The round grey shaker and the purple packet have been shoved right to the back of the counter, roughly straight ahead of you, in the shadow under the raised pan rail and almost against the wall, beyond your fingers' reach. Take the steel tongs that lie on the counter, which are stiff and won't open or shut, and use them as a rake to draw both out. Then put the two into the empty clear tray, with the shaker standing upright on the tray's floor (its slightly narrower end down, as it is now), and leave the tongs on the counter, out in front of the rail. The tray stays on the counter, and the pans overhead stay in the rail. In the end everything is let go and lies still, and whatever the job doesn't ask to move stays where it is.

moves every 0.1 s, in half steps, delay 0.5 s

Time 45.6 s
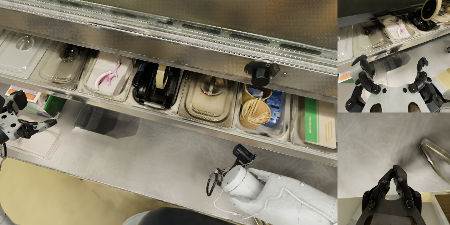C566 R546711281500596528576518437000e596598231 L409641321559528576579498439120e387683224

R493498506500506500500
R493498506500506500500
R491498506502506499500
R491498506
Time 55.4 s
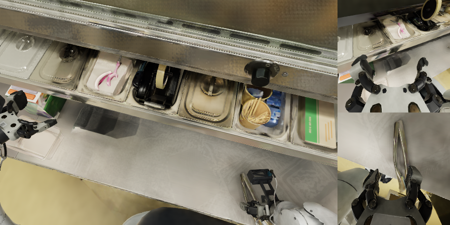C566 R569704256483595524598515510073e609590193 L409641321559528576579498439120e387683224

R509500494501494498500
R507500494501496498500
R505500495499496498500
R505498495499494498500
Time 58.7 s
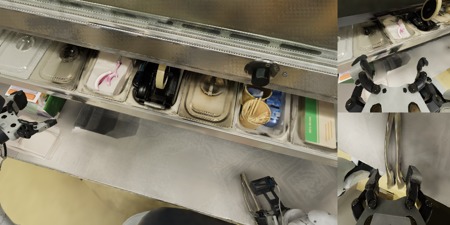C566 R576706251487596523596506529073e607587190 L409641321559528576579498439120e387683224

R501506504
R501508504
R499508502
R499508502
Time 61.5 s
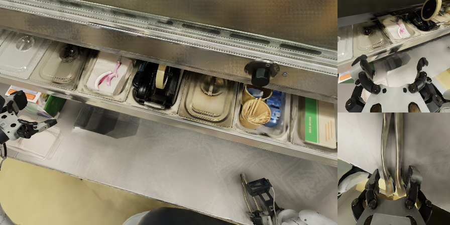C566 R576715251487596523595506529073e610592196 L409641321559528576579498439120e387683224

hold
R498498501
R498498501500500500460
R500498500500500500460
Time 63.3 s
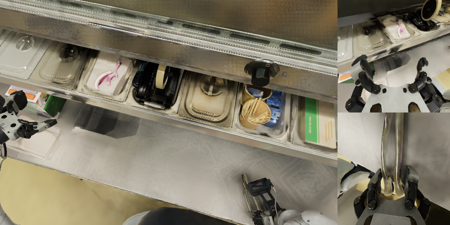C566 R576712251486596523596507529059e609591193 L409641321559528576579498439120e387683224

R489498530501512502490
R487500528499512504490
R487500528499512504490
R492500525501510504490
R487498522501510504490
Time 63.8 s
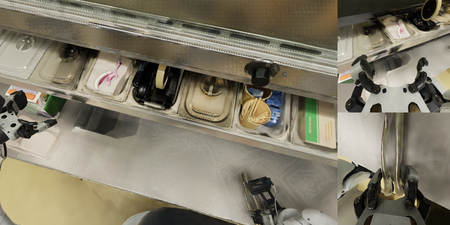C566 R575711252486596523596507526059e609591194 L409641321559528576579498439120e387683224

R486498524499514504490
R482498527501516504490
R482500527501516504490
R479500524501516504490
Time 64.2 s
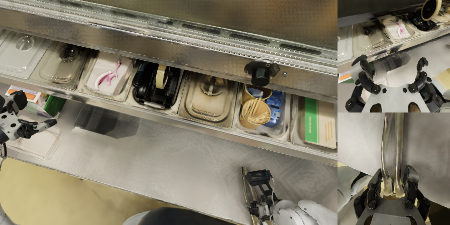C566 R573711257486596523598510518059e610594198 L409641321559528576579498439120e387683224

R483498521501514504490
R480498520501514504490
R479498522501518504490
R480500518501514504490
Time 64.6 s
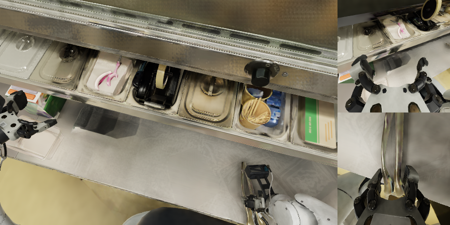C566 R570711262486596524599512507059e611596201 L409641321559528576579498439120e387683224

R480500518501514504490
R478500520501518502490
R482498517501514502490
R479500516501514502490e504520515
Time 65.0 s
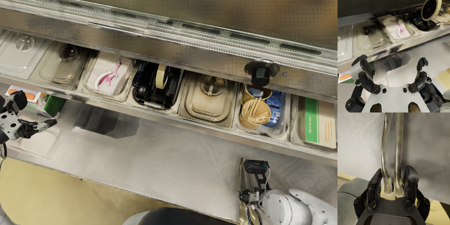C566 R566711265487596526599515496059e612598204 L409641321559528576579498439120e387683224

R478500518502518501490e503520520
R479500516503514503490
R479500514501512502490
R477500514501516502490
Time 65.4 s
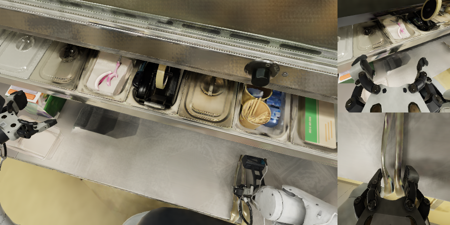C566 R562711269488595527597517484059e612601208 L409641321559528576579498439120e387683224

R479498514502514501490
R479500514500514500490e483492529
R475500515500516500490e475488538
R481498515502512499490
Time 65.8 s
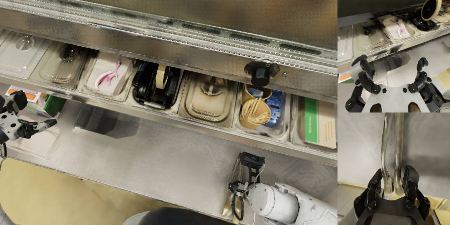C566 R558711271490595529595518473059e612604212 L409641321559528576579498439120e387683224

R481500513500514500490
R477500514500518500490
R478500512502512499490e469482533
R478500512502512499490e464474534
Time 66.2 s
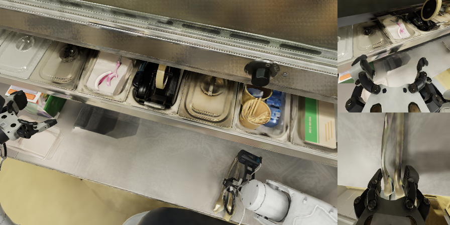C566 R554711274493595530590519462059e610605217 L409641321559528576579498439120e387683224

R481498515501518498490
R481498515501514498490
R479500514500512500490
R475500515500518500490
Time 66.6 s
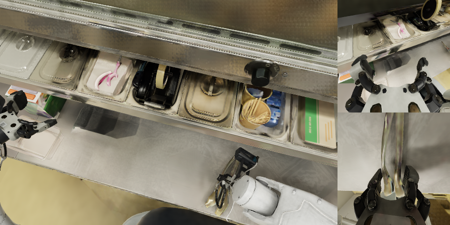C566 R549711276496595531585520452059e607605223 L409641321559528576579498439120e387683224

R479500514500514500490e464486528
R478500512499512498490e462484529
R481498515501518496490
R479498516501512498490
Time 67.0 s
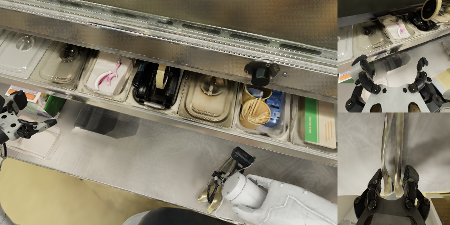C566 R546711278500595531580519443059e601602229 L409641321559528576579498439120e387683224

R476500512500512500490
R475500515500518500490
R478500512499514498490
R478500512499514498490
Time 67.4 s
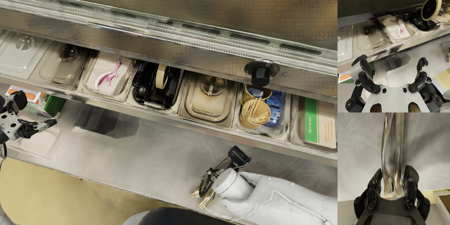C566 R541711280505595530572518433059e594600234 L409641321559528576579498439120e387683224

R474500513499518498490
R478498512499512498490
R476500512499512498490
R475500515499518498490
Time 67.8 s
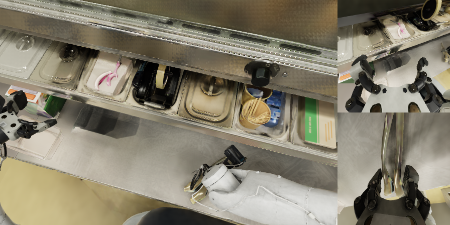C566 R537711282509595529564517425059e588600239 L409641321559528576579498439120e387683224

R476500512500514500490
R479500514500514500490
R478500512498516499490
R478500512498512499490
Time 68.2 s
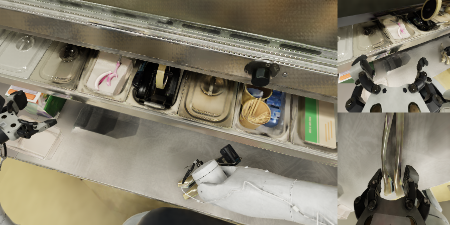C566 R533711284513596526556515418059e582600243 L409641321559528576579498439120e387683224

R478502512500512500490
R480502511500514500490e491524515
R484502508499510498490e498530515
R487508506498506501490
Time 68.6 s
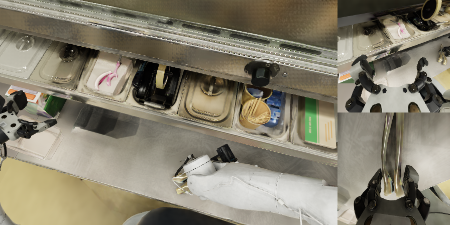C566 R529711286517596523546513412059e577601247 L409641321559528576579498439120e387683224

R490512503
R494508502
R499504502500502500526e509518504
R499500502500502500526e511516503
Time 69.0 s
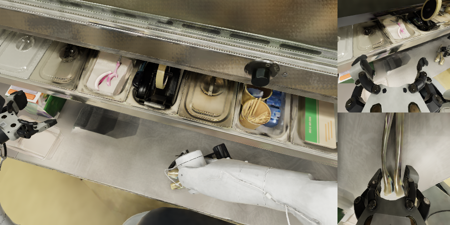C566 R525712288520596521538512408059e573604249 L409641321559528576579498439120e387683224

R498500501501502502522
R501500502500500500506
hold
hold
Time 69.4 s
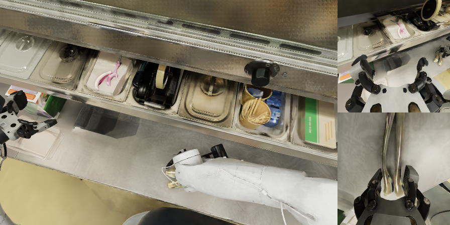C566 R524713288520596520536511407060e573607251 L409641321559528576579498439120e387683224

hold
R499492498
R499482496
R498468494
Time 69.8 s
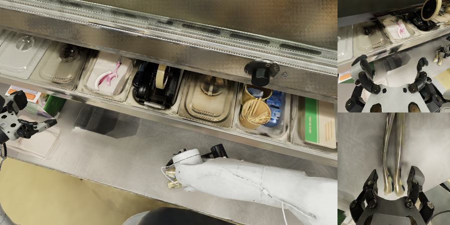C566 R524713288520596519535511407083e574608251 L409641321559528576579498439120e387683224

R498458492e522496490
R497472497e521504494
R495492497
hold
hold
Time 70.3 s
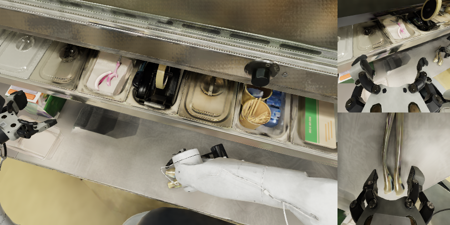C566 R524711287520596519535511407083e574608251 L409641321559528576579498439120e387683224

hold
R505496495501500502500 L512506497499506502500
R508494492502498501500 L521510492497510505500
R508490492 L525514491497512505500e471474470
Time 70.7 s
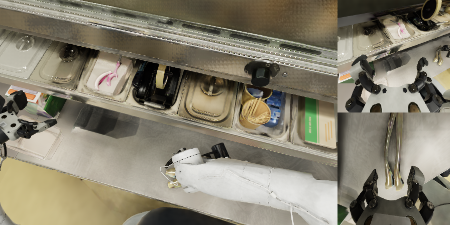C566 R523707287520596520535512407083e577607250 L409641321559528576579498439120e387682223

R505492495502498501500e523512494 L517510495499508502500e467470461
R507492496e528516495 L515518494495508505500
R508496492501498504500 L520516491495512505500
R508494492 L527516491495514505500e472468479
R510492491501498502500 L527516493497512505500e468462471
R511490493502496501500 L524520489495512505500
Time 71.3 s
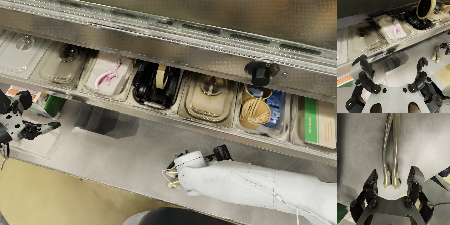C566 R525706285520596521536513408083e579607248 L412642320563530572576499434120e384680221

R509492496 L520516491495512505500
R511494495 L523514492497512505500
R513494494502498501500e520506491 L525514493497512505500e479470489
R515494494e524506488 L527516491495512505500e476464488
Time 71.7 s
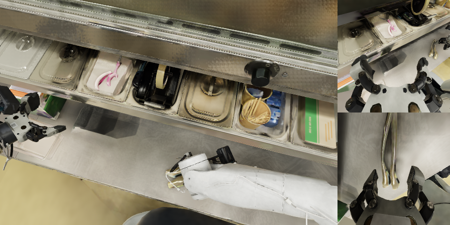C566 R527705284518596522537514408083e584608247 L417644319567533566570500429120e380675217

R513496493500498500500 L524520489495512505500
R513494494500496500500 L527516491497514505500
R512494497 L523512492497512505500
R514496496 L521512492497510505500
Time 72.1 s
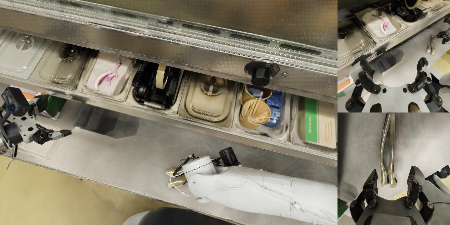C566 R529703283517596524539515409083e587608245 L421647317571536560564501423120e376671216

R515496496502498499500 L523514492497512505500e486476502
R517496495 L527516491495514505500e485472504
R515496496 L526518489495514505500
R515496496500498500500 L527516491495514503500
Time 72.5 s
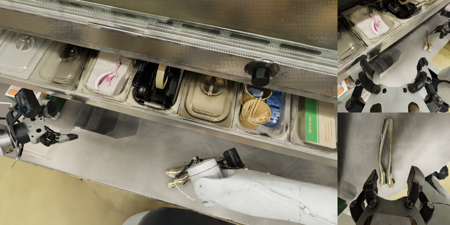C566 R531702281516596524540516410083e590608242 L427650315575540553557502418120e373666215

R514496496 L521512492497510503500
R515498496502498499500 L521512492497510505500
R516498498 L525514491497512505500
R517498495500498500500 L527514491497512505500
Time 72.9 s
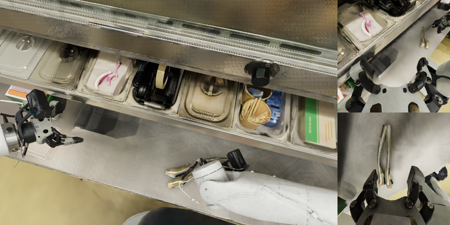C566 R534702280516595525541517410083e593608240 L431652313577544545550502413120e371663216

R518496497 L527514491497512503500
R518496497500498500500 L527514491497512505500
R514498498 L521512492499508502500
R514498496502498499500 L521510492499508502500
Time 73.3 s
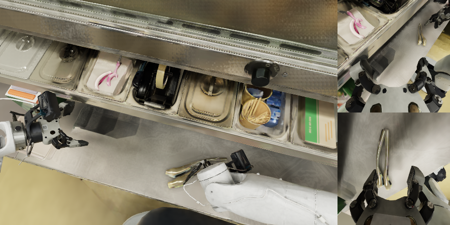C566 R537701280516595526543517411083e596608238 L436655312579548538543501410120e369660219

R515496496 L525514491499508504500
R517496495499498498500 L527514491499508504500
R518496497 L527514491497508505500
R518498497500498500500 L525514491497508505500
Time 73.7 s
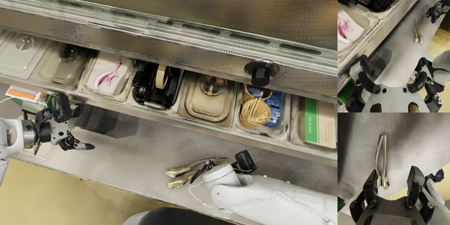C566 R540701279516595526544517412083e599608235 L441658310581551531536500407120e368657221

R514498496 L519512493499506502500
R515498496 L519512493499504502500
R517496495502498499500 L523514492499504502500
R517496495 L527516491499504502500
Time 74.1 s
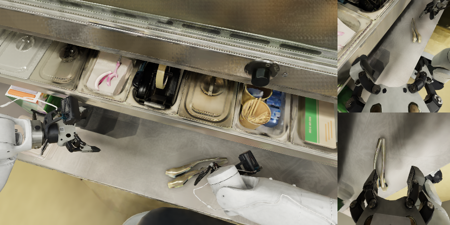C566 R544700278516595526545517412083e601608233 L446660309581553526531500405120e368656223

R517498495500496500500 L527516491499504504500
R518498497 L527516491
R514498496e501486489 L519510493501504502500e502506508
R514496496e501482487 L519512493
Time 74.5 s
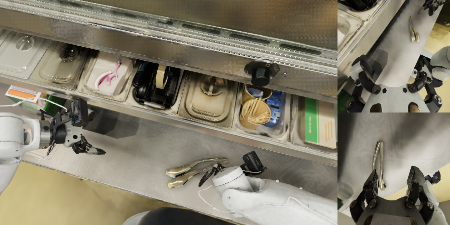C566 R547700277516595527546517413083e604608230 L450663307581555522527499404120e367654225

R518496497501498498500 L523512494499502502500
R518496497 L525516491
R517498495499498498500 L525516491
R518496497 L524516489501500502500
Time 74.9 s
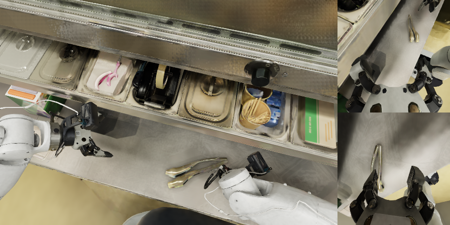C566 R550700276515595527548517414083e607609226 L455666306580557520525500403120e367653227

R514498496502498499500 L518510491
R514498496 L519510493499502502500
R515498494e503482481 L521514494
R517496495500498500500e501478479 L525516491
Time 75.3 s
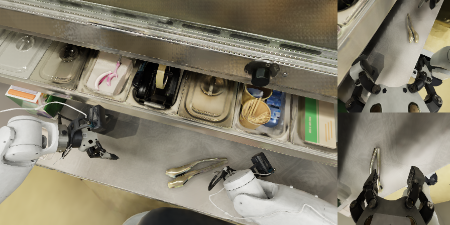C566 R553699276516595528549517414083e608607223 L459669305579558519524499403120e367653228

R522494498 L526516489499502502500
R522496496 L524516489
R514498496500498500500 L517510493
R513498494e500484484 L517512493501500502500
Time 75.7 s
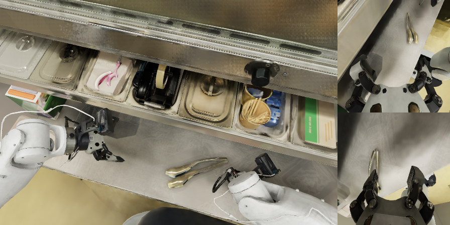C566 R556699275516595528550517415083e610607220 L463671303579559519524499403120e367653229

R517498495e499478482 L521514492
R522496496501498498500 L526516489499502502500
R519496495 L527516491
R519496493 L525516491501502504500
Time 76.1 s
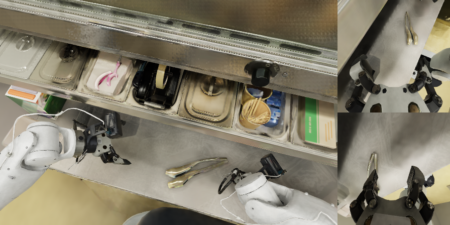C566 R560698274516594529551517416083e611605216 L467674302578560518523499403120e367652231

R514498496501498502500e498480484 L516510492
R514498496e493474483 L516510492
R522494496 L521514494499500502500
R521496494499498498500 L525516491
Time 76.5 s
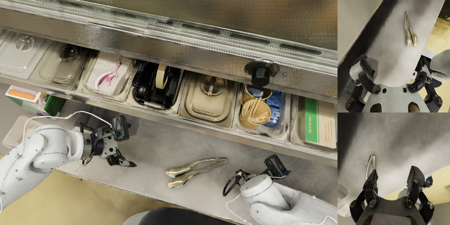C566 R563698273516594529553516417083e612603213 L472677301577561518523499403120e367650233

R521498494 L525514491501502504500
R519498495e496480478 L525514491
R514498496e486466487 L519508493
R518494497501498498500 L519510493498500501500
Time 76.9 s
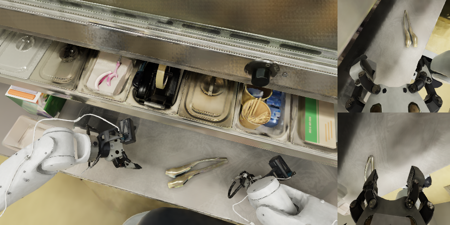C566 R567697272515594529553517417083e612602209 L475680299576562518523499403120e367649236

R519496495 L523512492
R521496492500498500500e494480477 L527514491501502502500
R521496492e488470478 L527514491
R526494495501498498500 L527512491499500502500
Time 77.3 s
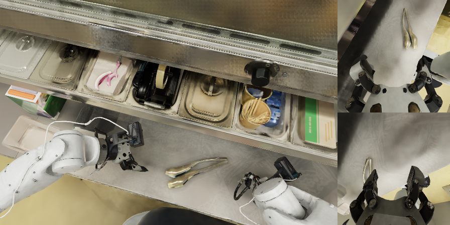C566 R570697271515595529554517417083e613601205 L480683298575564517522500403120e369649240

R516498498 L519508493
R514498496e485472490 L521506492
R517498493500498500500e478462487 L523510492
R528494495 L526512489
